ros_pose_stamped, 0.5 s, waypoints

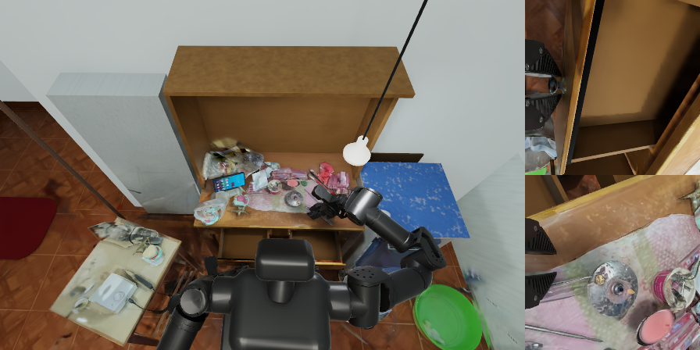R 426 -161 49, 22 43 -88, 88 -47 -1, 20. L 189 147 -72, 49 -50 -71, 0 -82 58, 20. Camera -128 31 1230, 54 3 -84, 3 -100 -2
right_pose: {position: {x: 0.4263, y: -0.1613, z: 0.0492}, orientation: {x: -0.831, y: -0.498, z: -0.211, w: 0.130}}
right_gripper: {position: 0.0201}
left_pose: {position: {x: 0.1887, y: 0.1468, z: -0.0718}, orientation: {x: 0.922, y: 0.078, z: 0.244, w: 0.292}}
left_gripper: {position: 0.0196}

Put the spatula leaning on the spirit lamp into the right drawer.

right_pose: {position: {x: 0.4597, y: -0.1711, z: 0.0591}, orientation: {x: -0.783, y: -0.581, z: -0.181, w: 0.131}}
right_gripper: {position: 0.0202}
left_pose: {position: {x: 0.1888, y: 0.1468, z: -0.0719}, orientation: {x: 0.922, y: 0.078, z: 0.243, w: 0.292}}
left_gripper: {position: 0.0056}
